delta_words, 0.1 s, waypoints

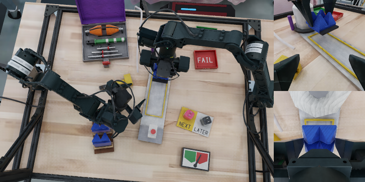R 107 896 331, -4 98 -20, 98 1 -18, 64. L 1 902 236, 70 40 59, 64 0 -77, 79. Camera 964, 0 97 26, 100 0 0

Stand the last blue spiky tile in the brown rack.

R left 19 up 27 near 11 tipaway 1 ccw 14 tipleft 11 close 10 L right 0 tipnear 1 open 1
